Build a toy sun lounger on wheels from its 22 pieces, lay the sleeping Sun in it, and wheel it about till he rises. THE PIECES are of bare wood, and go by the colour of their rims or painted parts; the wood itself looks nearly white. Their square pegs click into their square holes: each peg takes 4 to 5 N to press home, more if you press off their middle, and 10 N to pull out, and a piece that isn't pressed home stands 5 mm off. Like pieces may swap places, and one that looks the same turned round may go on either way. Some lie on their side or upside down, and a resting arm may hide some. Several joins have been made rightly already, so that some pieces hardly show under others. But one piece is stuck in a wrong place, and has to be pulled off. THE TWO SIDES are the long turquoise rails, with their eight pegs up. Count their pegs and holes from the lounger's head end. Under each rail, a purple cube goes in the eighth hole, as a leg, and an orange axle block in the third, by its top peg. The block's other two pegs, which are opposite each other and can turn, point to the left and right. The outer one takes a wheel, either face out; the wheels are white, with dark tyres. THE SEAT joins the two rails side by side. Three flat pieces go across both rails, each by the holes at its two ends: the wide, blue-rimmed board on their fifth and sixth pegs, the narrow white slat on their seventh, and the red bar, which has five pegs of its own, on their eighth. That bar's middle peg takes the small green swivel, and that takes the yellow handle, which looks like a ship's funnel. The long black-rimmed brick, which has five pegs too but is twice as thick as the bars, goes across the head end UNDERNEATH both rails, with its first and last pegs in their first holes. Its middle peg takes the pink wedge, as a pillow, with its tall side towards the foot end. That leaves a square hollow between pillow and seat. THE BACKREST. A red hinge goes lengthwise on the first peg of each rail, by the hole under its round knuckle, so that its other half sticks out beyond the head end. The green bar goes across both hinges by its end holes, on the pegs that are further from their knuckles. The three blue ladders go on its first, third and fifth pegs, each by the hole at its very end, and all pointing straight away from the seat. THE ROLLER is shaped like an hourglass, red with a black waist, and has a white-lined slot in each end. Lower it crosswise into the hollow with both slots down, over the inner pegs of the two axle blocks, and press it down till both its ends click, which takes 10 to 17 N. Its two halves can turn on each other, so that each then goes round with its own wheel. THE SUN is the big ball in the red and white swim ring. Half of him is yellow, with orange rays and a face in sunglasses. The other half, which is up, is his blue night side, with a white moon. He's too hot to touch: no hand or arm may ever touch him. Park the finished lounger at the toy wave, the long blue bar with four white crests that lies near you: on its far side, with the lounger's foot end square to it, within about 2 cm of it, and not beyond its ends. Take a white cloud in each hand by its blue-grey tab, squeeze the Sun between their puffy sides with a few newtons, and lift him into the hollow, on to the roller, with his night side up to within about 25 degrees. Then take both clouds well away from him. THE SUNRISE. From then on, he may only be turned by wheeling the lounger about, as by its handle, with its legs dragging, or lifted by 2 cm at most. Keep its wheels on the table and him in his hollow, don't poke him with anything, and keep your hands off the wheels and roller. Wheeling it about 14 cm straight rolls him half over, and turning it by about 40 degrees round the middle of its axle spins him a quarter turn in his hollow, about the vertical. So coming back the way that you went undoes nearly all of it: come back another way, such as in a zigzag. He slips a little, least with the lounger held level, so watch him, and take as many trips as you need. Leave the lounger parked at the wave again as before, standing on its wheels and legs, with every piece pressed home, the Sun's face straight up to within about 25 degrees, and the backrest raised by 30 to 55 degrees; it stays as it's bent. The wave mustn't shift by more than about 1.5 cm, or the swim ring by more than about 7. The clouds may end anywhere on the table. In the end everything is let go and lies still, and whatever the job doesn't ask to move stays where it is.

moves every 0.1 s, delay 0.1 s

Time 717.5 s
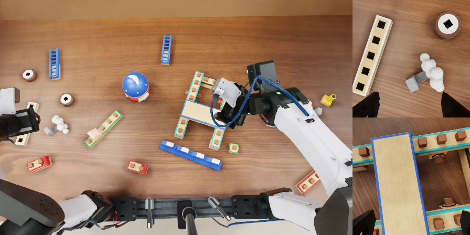C572 R535670318455585527549499587080 L385668307490590542598502520055

R531499500497518498500 L473518518504516500500
R532500498497519499500 L473519517506516501500
R531501497497518499500 L473518516506515501500
R534502494496520499500 L475522514506515500500
